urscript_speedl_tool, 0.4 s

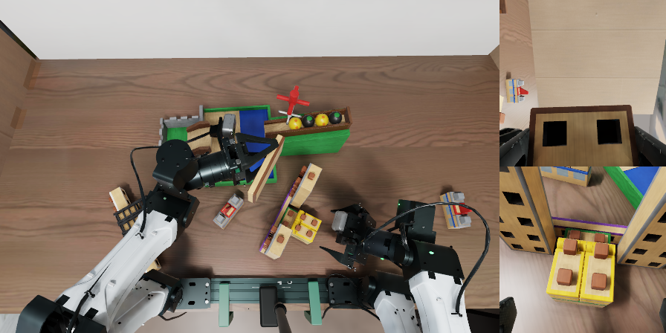R 184 688 86, -72 62 32, 37 -5 93, 89. L 33 505 216, 95 1 30, 1 -100 1, 63. Camera 806, -2 94 34, 100 2 0

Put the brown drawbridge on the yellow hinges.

speedl(in_tool([0.000, 0.000, 0.000, 0.00, 0.00, 0.00]), a=5) # right
rq_move(5) # right
speedl(in_tool([-0.001, 0.000, 0.000, 0.00, -0.01, 0.00]), a=5) # left
rq_move(115) # left
